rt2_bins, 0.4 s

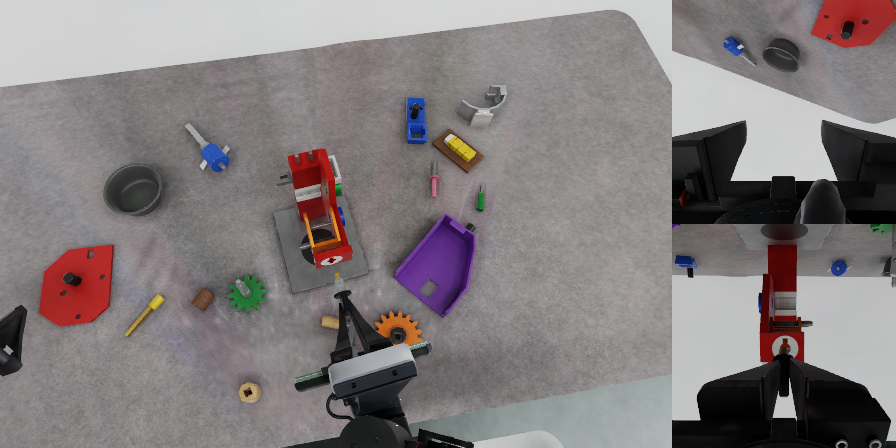R 276 -33 174, 98 10 -19, -10 99 1, 8. L 309 364 250, 79 -15 -60, -9 94 -34, 62. Camera 162 1 748, 38 -6 -92, -16 -99 0

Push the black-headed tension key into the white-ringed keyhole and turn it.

0 135 129 125 126 128 127 255 128 128 128 128 128 128 82
